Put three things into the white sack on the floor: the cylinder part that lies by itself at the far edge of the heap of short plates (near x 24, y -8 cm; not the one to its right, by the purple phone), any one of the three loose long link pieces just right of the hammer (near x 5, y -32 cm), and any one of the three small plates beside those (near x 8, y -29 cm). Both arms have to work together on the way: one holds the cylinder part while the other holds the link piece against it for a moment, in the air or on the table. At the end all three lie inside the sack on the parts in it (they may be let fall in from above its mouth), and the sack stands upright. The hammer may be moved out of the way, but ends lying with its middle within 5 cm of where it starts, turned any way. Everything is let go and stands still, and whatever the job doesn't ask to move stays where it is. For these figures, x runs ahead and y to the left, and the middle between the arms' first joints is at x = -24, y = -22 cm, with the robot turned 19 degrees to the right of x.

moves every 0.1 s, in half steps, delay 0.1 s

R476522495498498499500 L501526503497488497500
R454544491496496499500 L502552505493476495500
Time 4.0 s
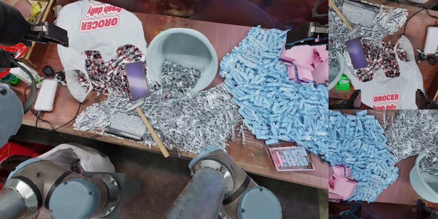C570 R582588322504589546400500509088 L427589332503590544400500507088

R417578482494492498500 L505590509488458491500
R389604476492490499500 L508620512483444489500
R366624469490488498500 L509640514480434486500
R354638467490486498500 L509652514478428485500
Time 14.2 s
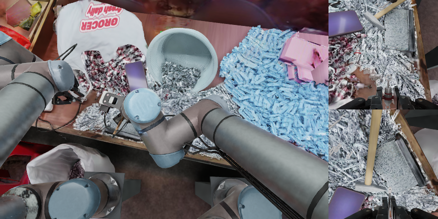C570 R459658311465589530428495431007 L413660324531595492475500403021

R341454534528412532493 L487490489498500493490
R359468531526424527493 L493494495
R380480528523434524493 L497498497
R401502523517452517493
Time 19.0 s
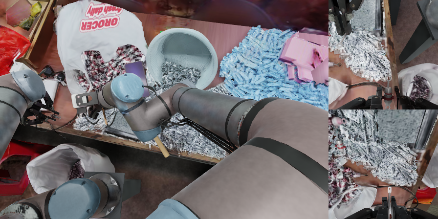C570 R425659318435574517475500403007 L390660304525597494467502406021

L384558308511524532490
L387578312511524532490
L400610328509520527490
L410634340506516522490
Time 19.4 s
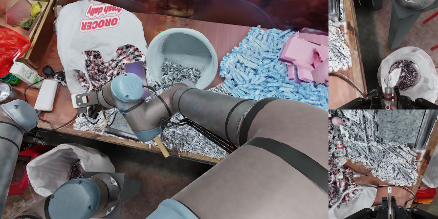C570 R425659318435574517475500403007 L376667282512599497458502409021

L427662362506512517490
L442682379504508512490
L458682400503506510490
L469674415503506510490
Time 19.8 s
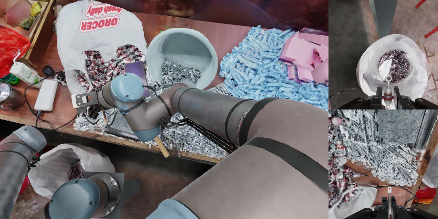C570 R425659318435574517475500403007 L366685265504600500453502412021

L481628439502504507490
L488584459
L495546474
L497522486
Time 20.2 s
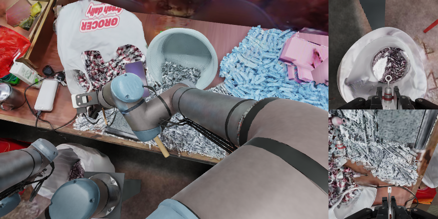C570 R425659318435574517475500403007 L363702258501600501451501413021

L499510491
L500504496
L500502496
L500502496
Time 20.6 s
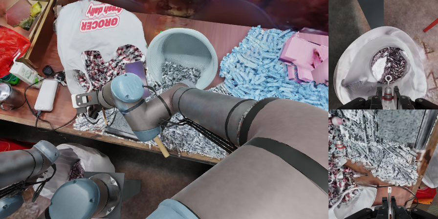C570 R425659318435574517475500403007 L363704257500600501451501413021

hold
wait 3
L499500497498500499515
L499500497500500500515
L500500500500500500515
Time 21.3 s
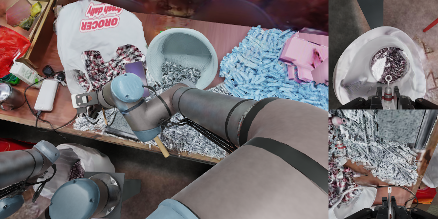C570 R425659318435574517475500403007 L363704256500600501451501413021

L500500500500500500515
L499500502500500500509
hold
L503472510
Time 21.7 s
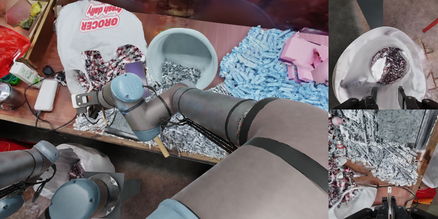C570 R425659318435574517475500403007 L363704256500600501451501413036

L506444517499498497500
L511398532
L516362543500496496500
L524336554498496495500
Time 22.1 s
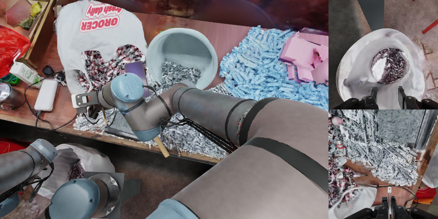C570 R425659318435574517475500403007 L363698257501600500451500413036

L529318563498496493500
L542318579498494493500
L554320592498494493500
L570338611494490487500
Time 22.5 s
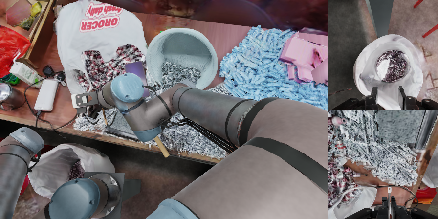C570 R425659318435574517475500403007 L366679265504600499453501412036

L583354627493486480500
L597382641490482477500
L607404654489480472500
L615428661489478472500
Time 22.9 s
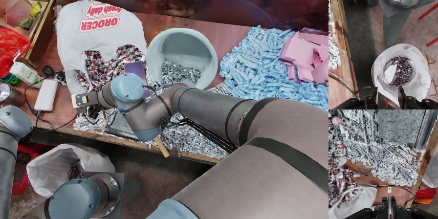C570 R425659318435574517475500403007 L375661279511599497458502409036

L619444667489478472500
L622454670489480472500
L624460671489480472500
L620470654489482474500
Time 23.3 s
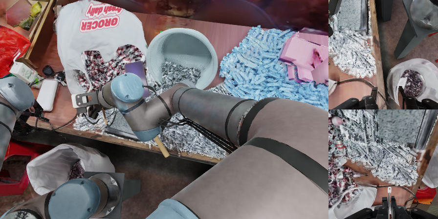C570 R425659318435574517475500403007 L389654299523597494466502406036

L617480640490482477500
L612494610492486482500
L606508586494490487500
L581510557497494492500
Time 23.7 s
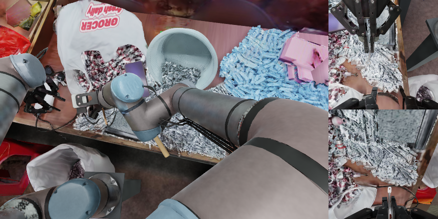C570 R425659318435574517475500403007 L402651316532594492474501404036

L554508536
L531504519
L518502509
L509500504
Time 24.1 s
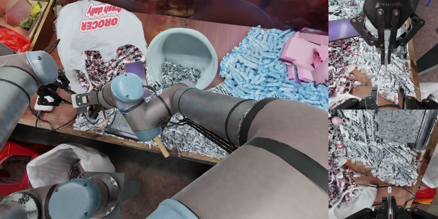C570 R425659318435574517475500403007 L410652321535593492475501403036

L506500502
hold
hold
hold
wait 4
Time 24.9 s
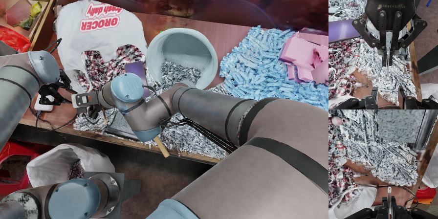C570 R425659318435574517475500403007 L411653322535593492475501403036

L512506496500500500491
L524514492500500500491
L534520490500500500491
L539522489
L539522489
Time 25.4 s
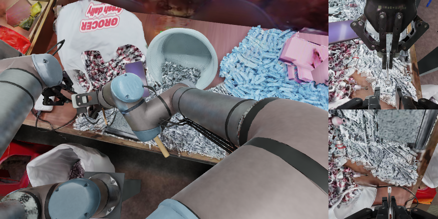C570 R425659318435574517475500403007 L413654321535593491475500403027

L536520490
L526514493500500500473
L519510495500500500473
L510504497500500500473
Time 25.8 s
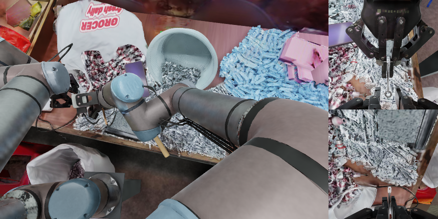C570 R425659318435574517475500403007 L417656320535593491475500403027

L505502498
L503500499500500500487
L503500499500500500489
L503500499500500500489
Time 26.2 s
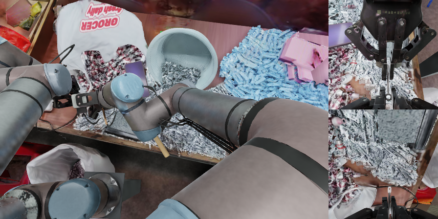C570 R425660318435574517475500403007 L418657320535593491476500403012

L503500499500500500489
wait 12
R497498501500500500523
R497498501500500500523
R497498501500500500523
R497498501500500500523
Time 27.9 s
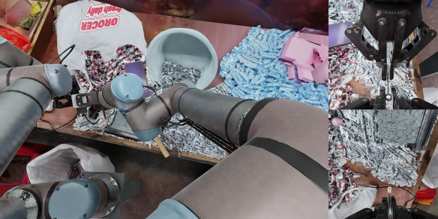C570 R425660318436575517475500403009 L418657320535593491476500403012

R518482498500500500519
R536464495500500500505
R570452497497502497540 L475490503
R597444499495506491540 L452480507
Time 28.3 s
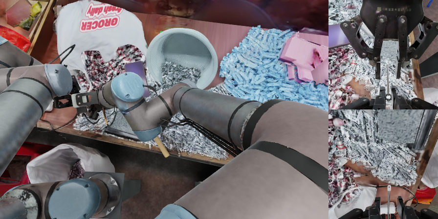C570 R427658318436575517475500403030 L418657320535593491475500403012

R636448508491514486540 L426474497501502503490
R669450517488518480540 L406472487502504505490
R696456525486524475540 L393482445506508511490
R714458530483526472537 L381494408509512516490
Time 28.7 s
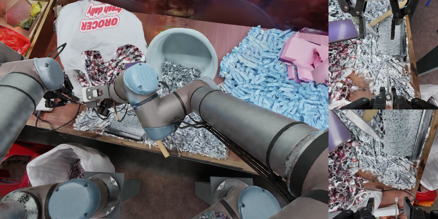C570 R441651319440578517470498405058 L411655319534594491475500403012

R723460529481528471523 L372504372511516521490
R727460529481528471517 L367514347509518525490
R728460527480528469515 L365520334511520528490
R729460525480530469506 L364522326511522528490
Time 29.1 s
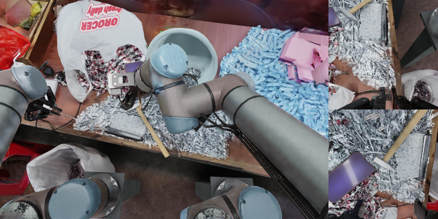C570 R467647323452586517459496409085 L396654306526596493469502405012

R729460525479530466500 L367538323510522530490
R729460523479532466500 L371550325512522530490
R732460522479532466500 L381580333511520528490
R732460522479532466500 L390604341509518525490
